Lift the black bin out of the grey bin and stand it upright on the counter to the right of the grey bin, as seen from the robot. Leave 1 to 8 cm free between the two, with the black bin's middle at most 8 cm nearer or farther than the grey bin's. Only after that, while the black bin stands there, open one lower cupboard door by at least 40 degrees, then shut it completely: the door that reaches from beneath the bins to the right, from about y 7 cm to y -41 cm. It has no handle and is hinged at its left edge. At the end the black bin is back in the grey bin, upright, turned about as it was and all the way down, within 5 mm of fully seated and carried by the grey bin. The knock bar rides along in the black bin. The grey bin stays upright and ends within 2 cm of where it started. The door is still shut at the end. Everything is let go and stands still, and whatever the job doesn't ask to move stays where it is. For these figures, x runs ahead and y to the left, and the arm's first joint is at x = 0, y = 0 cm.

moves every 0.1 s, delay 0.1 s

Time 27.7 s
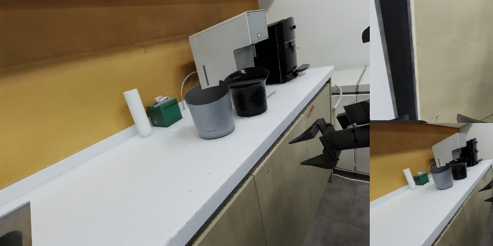C519 R566597386438536570524593473074

R492514504496499498500
R494516503496499497500
R494517503495500497500
R496517501495500496500
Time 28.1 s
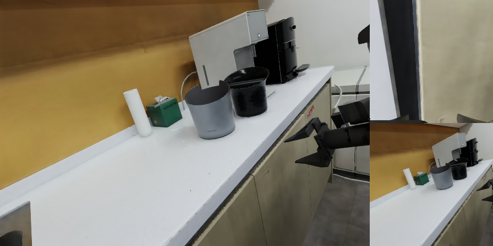C519 R563596388436533569523594476074

R498517500495500496500
R501518499494501496500
R502519499494501496500
R502519498494501496500
R502519498494501496500
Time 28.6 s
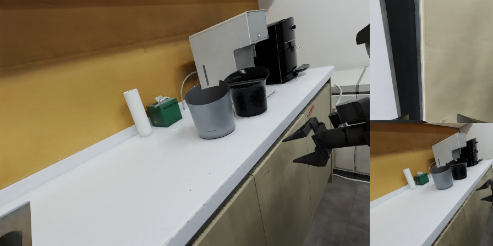C519 R562596389436533569522595476074

R501517498494501496500
R501513497496500497500
R500508498498500498500
R500504499
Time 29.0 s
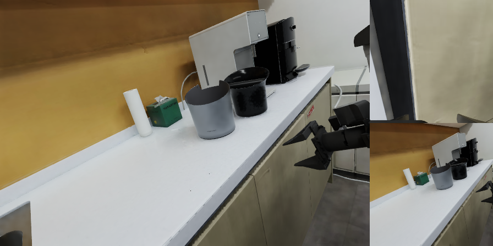C519 R563600389437537568524593471074

hold
hold
hold
R500498500
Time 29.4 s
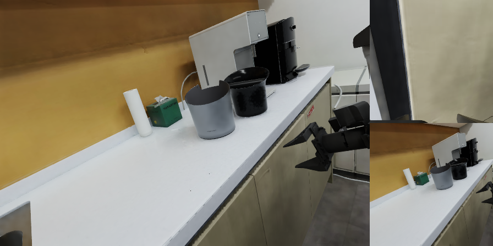C519 R563601388438539568525592470074

R500498500
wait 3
R500498500
hold
R497500503
R495503505
R491504509
R489505512
R489504513
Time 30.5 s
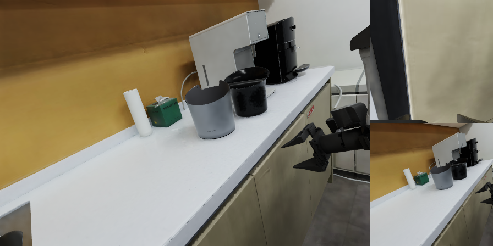C519 R561602390437538568525593472074

R490505513
R492507511497501500500
R494509508496501499500
R495510506495502499500
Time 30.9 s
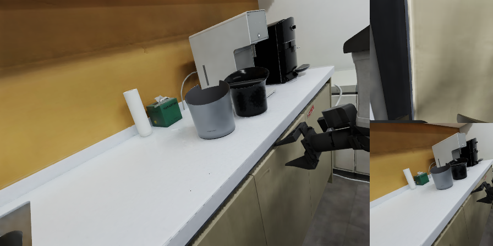C519 R557601394436535569525594476074

R496511503495502499500
R497513502495502500500
R499515501494501500500
R501516501495502500500
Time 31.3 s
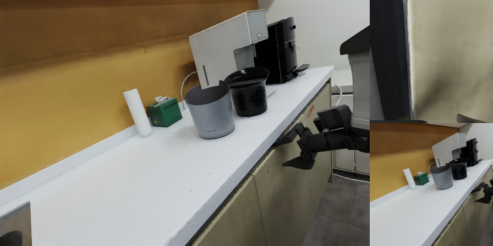C519 R556603396437536569526593475074

R501511500495502500500
R502510500496502500500
R502510499496501500500
R502510499495501500500
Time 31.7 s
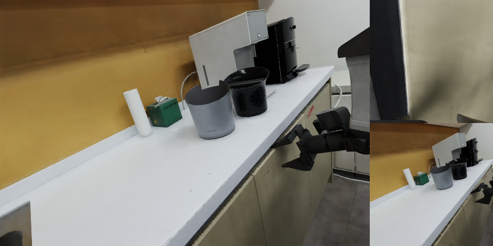C519 R555604396437536569526593475074

R502510499495502500500
R502509498495502499500
R502509498495501499500
R502509497496501499500
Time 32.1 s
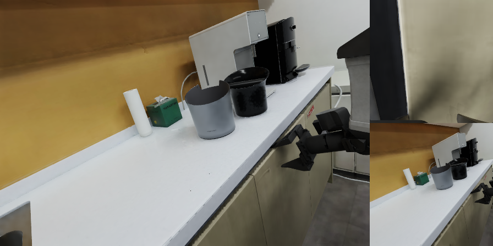C519 R555604396436535569525594475074

R502508497496501499500
R502508497496500499500
R502508497497500499500
R502508497497500498500
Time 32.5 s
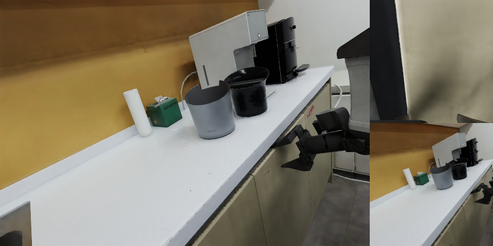C519 R555604397436536568524593474074

R502507496498500498500
R502507496
R502507497
R502507496
R502507497
R502507497
R502507497
R502507497
R502507497
R502507497
R502506497
R501506497
R502507496
R503506496498501499500
R505506494498503498500
R506506492498505498500
R510506489496506496500
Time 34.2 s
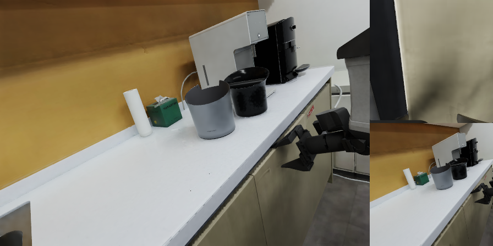C519 R555604396437536569524593474075

R513505488495508494500
R515504485493509492500
R517503483492511490500
R519503480491512489500
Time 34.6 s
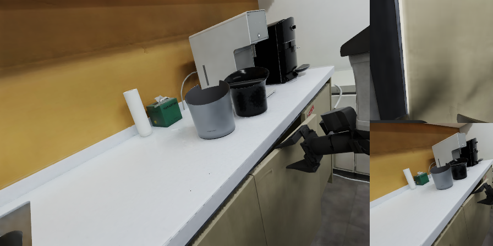C519 R559604393444540573526592470075

R521502477491513487500
R521502474489513487500
R521502472488514487500
R519501471488514488500
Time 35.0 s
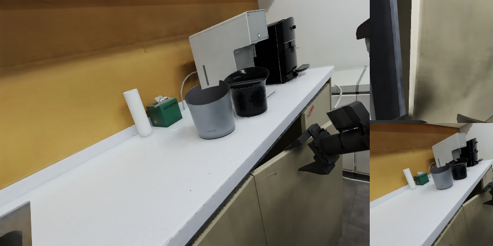C519 R564603386458551575533586460075

R518501471488515488500
R516501472488514490500
R514501474488513492500
R511501479490511494500
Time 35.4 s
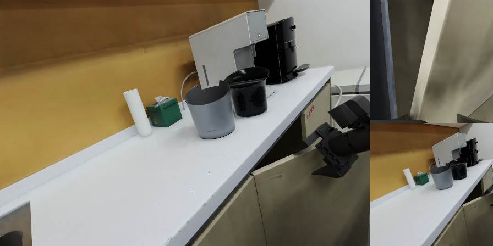C519 R568603378474562574537577448075

R510501481491510496500
R508500483492509497500
R507498485493507498500
R505497488495506499500
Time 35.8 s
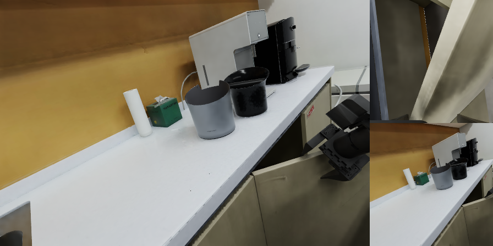C519 R570603373485570570538570439075

R503496489496506501500
R501493490497505502500
R498490492498504503500
R496488495499503504500
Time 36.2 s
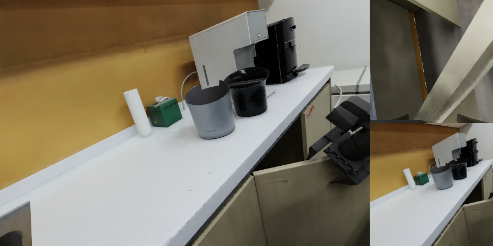C519 R573605368492575566538563433075

R493486499501503505500
R491484503503502506500
R487481508505501508500
R485477512507501509500
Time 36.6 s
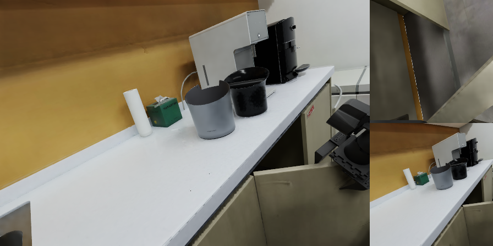C519 R576608364498580560540556427075

R482474516509501511500
R481472519511501511500
R481473520511501511500
R482474521511501511500
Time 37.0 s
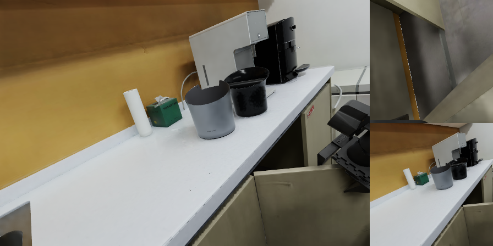C519 R576608362498581558540554426075

R484478520510501510500
R486481519509501509500
R487483517509500507500
R489486515507500506500
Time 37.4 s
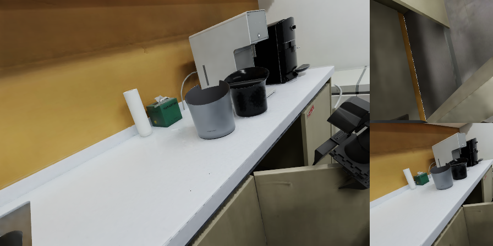C519 R574606364495579561538558428074

R492489512506500505500
R494492509504500503500
R496495506503500502500
R498498502
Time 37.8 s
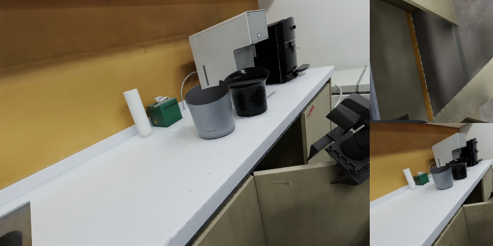C519 R572603367491575565534564431074

hold
R502503498
R503504497498500498500
R504505496497500498500
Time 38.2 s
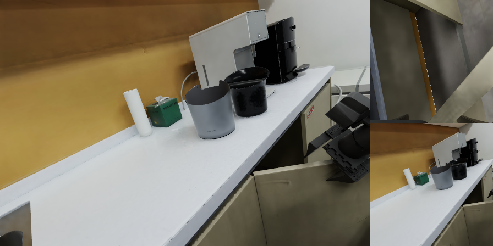C519 R571601368490573567533566433074

R503505496497500498500
R503505496498500498500
R502504496498500498500
R503504496
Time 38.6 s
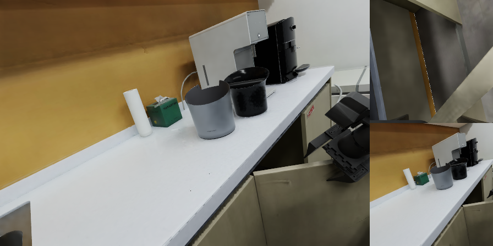C519 R571601368490574567534566432074

R504504497
R502502499
R502501499
hold
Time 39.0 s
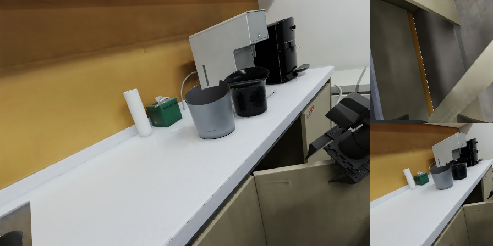C519 R572602367491575566534564431074

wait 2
R501492500
R500483500
R499476495
R498473492
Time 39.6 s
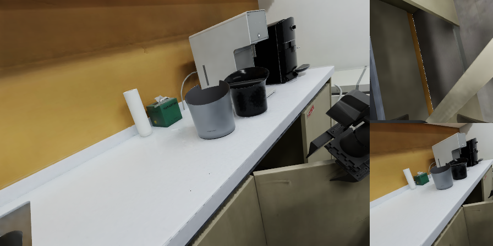C519 R572599367492575566534564432074

R497482480
R497491469497500499500
R498505459496500498500
R503516451495501497500
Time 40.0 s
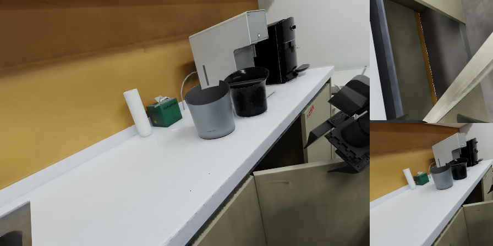C519 R569590363488572569534568435074

R507519462495502496500
R508524474497503497500
R506526486499504499500
R505533495500504500500
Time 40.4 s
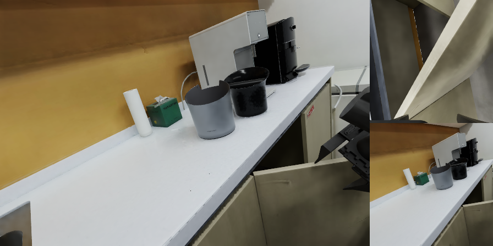C519 R569595351490575566537564433074

R502536501
R498526512502502503500
R493514519505501505500
R493503520505500506500
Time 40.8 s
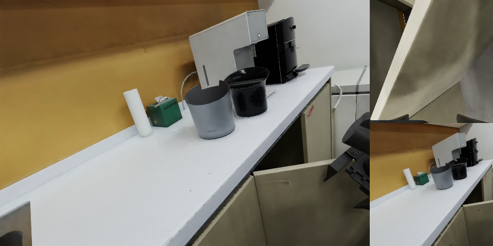C519 R572608349496578563538559429074

R491498517505498506500
R491495514503497505500
R491497511502496503500
R492499509501496502500
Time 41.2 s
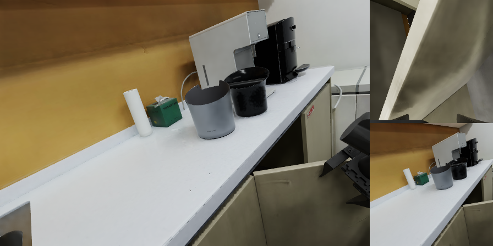C519 R572608354495575566534563430074

R493500509501495502500
R495502509501494503500
R495501510502494503500
R495500513503493504500
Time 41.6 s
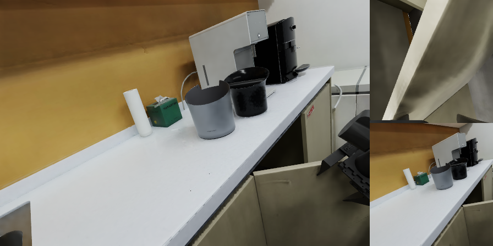C519 R572608356492575565535564431074

R495499516505492504500
R495499520505490505500
R494498523507489506500
R491497527508487507500
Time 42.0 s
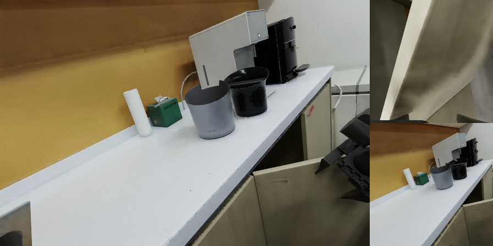C519 R573610359487574566536565433074

R488495532510485508500
R485493537511483509500
R482491541513482510500
R479489543514481510500
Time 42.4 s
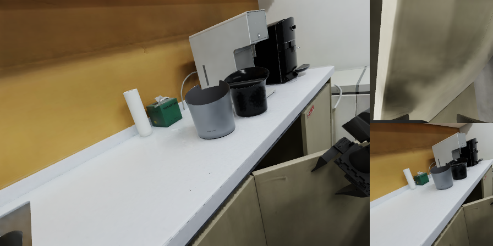C519 R574612366477572565538568438074

R477488543515480510500
R475488541516480510500
R474488537515480510500
R473488532514480510500
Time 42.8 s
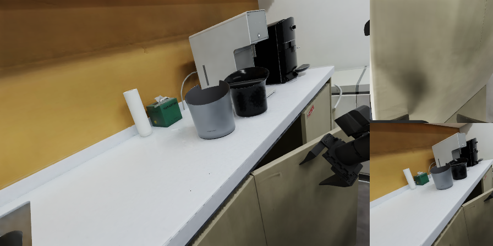C519 R571613379465565567541575448074

R474488526513481510500
R479490517511485508500
R482492512509487507500
R485496508507488505500
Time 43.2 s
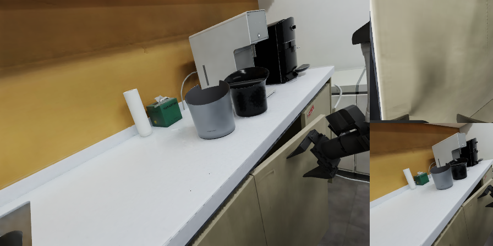C519 R565611387451556567540583461073

R488500506505490504500
R491503505504491503500
R492504503503492502500
R493504502503493502500
